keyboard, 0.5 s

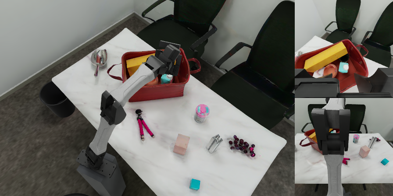R 96 942 757, 21 64 74, 96 1 -29, 74. Camera 1181, 0 85 53, 100 0 0

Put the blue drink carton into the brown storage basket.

esc
